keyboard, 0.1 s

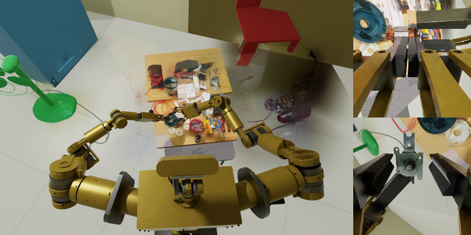R -55 1221 698, -70 70 13, 55 64 -54, 49. L -96 1213 682, 71 64 28, 69 -71 -14, 2. Camera 1404, -2 87 50, 100 2 0

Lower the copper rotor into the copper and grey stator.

R> x18 L> d1 s1 x2
